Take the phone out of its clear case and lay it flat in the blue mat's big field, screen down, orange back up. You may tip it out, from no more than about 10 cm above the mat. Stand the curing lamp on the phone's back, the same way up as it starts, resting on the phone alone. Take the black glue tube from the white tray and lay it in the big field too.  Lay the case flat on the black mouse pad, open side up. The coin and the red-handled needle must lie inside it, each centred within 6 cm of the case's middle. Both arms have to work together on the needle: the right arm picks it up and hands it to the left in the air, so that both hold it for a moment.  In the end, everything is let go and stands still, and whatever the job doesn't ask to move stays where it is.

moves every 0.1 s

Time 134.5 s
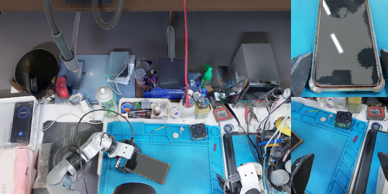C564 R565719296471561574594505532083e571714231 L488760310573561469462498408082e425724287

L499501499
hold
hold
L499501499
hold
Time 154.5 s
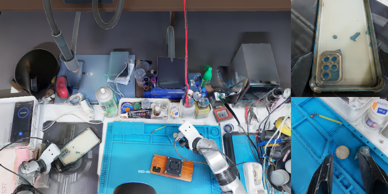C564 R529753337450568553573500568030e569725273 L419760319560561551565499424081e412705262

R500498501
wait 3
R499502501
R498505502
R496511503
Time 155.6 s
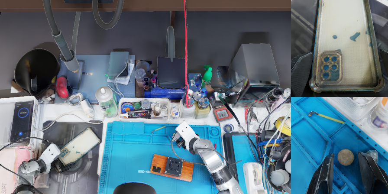C564 R527758339449567554573501568030e567728274 L419760319560561551565499424081e412705262

R500512501
R501508500
R500506499
R500504499
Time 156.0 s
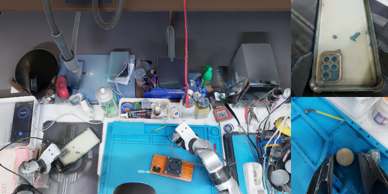C564 R527760339450568554573500568030e567729274 L419760319560561551565499424081e412705262

R500503499
R500503499
R500503499
R500503499500499499471
R500503499500499500471
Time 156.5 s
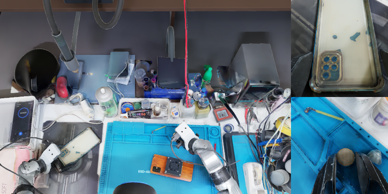C564 R527760339450567554573499569022e567729274 L419760319560561551565499424081e412705262

R500502499500500500479
R501502498499500500479
R500502498499500500479
R500502498
R501502499
R501502499
R501502499
R500502499
R501502499
R501502499
R500502499
R500499499
R500497499
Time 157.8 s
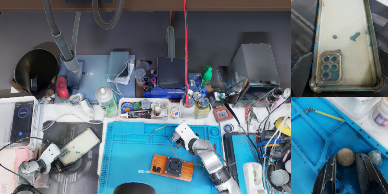C564 R527760339449567554572499569022e567729274 L419760319560561551565499424081e412705262

R492487496499498500490
R484478495499495500490
R466471494501488501490
R452466496503483501490
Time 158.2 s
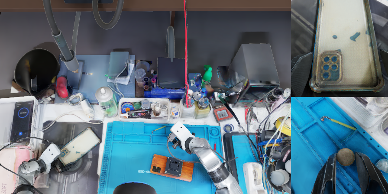C564 R520754337446569549567500574022e565727278 L419760319560561551565499424081e412705262

R437476496502480501490
R428488494500478501490
R425496496499482501490
R428499500500486499490
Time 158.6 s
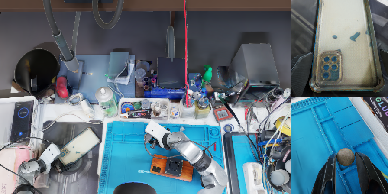C564 R493750334434568532546503589022e553727291 L419760319560561551565499424081e412705262

R428500503501492499490
R429500504502497499490
R428499504502502499490
R429498507502507499490
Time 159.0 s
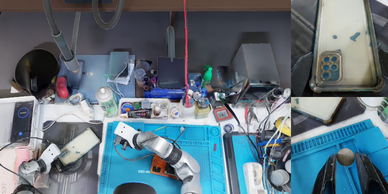C564 R466751332432568528541504591022e531728298 L419760319560561551565499424081e412705262

R430501507502509499490
R432504509502511500490
R441506509503510500490
R451509509504508500490
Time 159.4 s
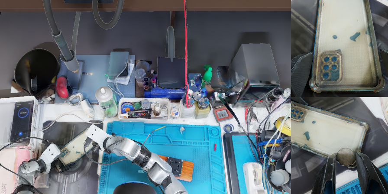C564 R442755331437570533549504587022e508725295 L419760319560561551565499424081e412705262

R468506508504505501490
R480503508504503501490
R489496506504501502490
R492493503504499502490
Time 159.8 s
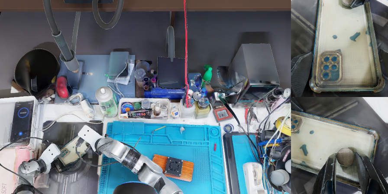C564 R437758332439571536554503584022e502722292 L419760319560561551565499424081e412705262

R493490501504498503490
R493491501504498502490
R493490501504498502490
R494490502504499502490
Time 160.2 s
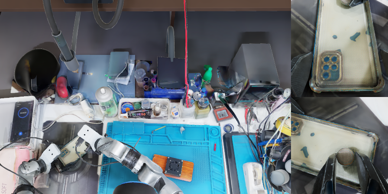C564 R436757333438570536553503585022e502722292 L419760319560561551565499424081e412705262

R495493500503499501490
R496495500
R498497500
hold
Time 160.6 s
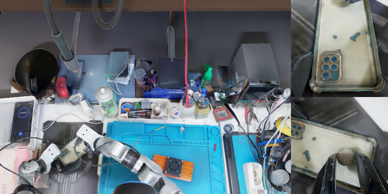C564 R435756333437568538553502585022e501721293 L419760319560561551565499424081e412705262

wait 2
R500503500
R500506500
R500506500
R501507501
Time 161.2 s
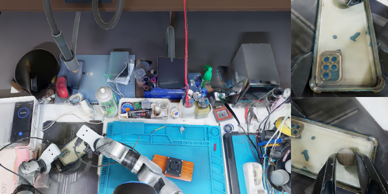C564 R435757333437568538553501585022e501722292 L419760319560561551565499424081e412705262

R501507500
R500506500
R500506500
R500507501
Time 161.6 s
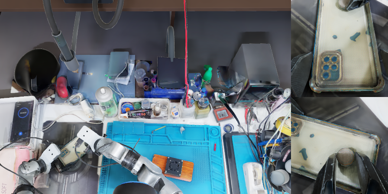C564 R435759333438568538553501585022e501722292 L419760319560561551565499424081e412705262

R500506501
R501507500
R501507500
R501506500
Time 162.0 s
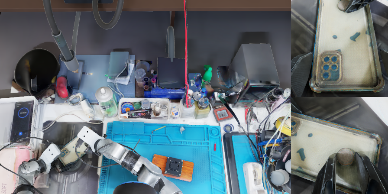C564 R435760333437568538553501585022e501723292 L419760319560561551565499424081e412705262

R502508500
R502511499
R503511499
R500500500500500500490
